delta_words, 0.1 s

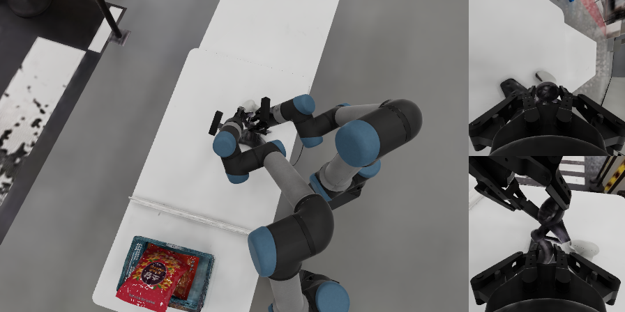R 72 1331 549, -64 77 4, 9 3 100, 31. L 16 1266 554, 19 72 67, 33 -69 65, 51. Camera 1425, 0 96 29, 100 0 0

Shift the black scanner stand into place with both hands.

R right 1 away 2 tipaway 0 close 31 L right 1 away 2 close 40
